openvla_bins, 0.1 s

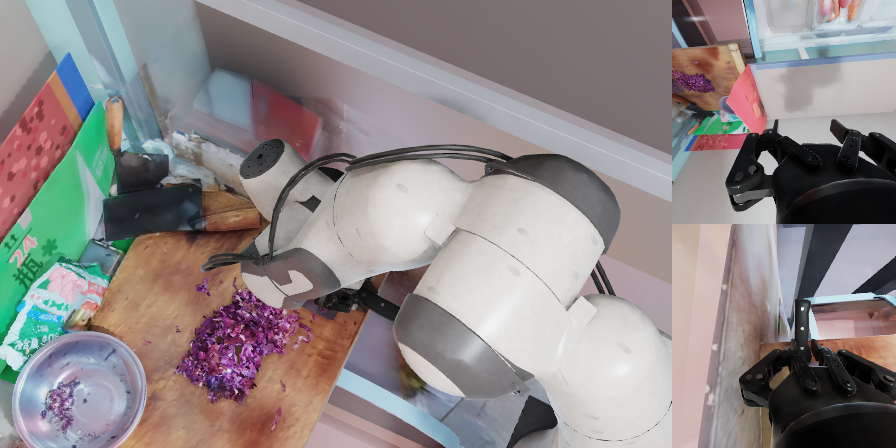R 45 114 1296, 41 58 71, -50 79 -35, 31. L -255 513 702, -45 17 88, -47 79 -39, 88. Camera 1250, 0 -41 -91

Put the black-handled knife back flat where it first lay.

125 125 125 128 127 126 0 128 128 128 128 128 128 255
